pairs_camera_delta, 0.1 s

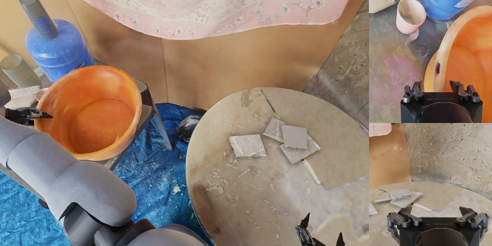R 454 320 762, 54 -59 60, 82 51 -25, 102. L -584 -13 993, 36 9 93, 86 -43 -29, 60. Camera 960, 0 -48 -88

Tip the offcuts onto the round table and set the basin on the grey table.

L: position x=-18 y=-3 z=-45 rotation rx=-0.3 ry=-0.1 rz=-0.1 grip=+1
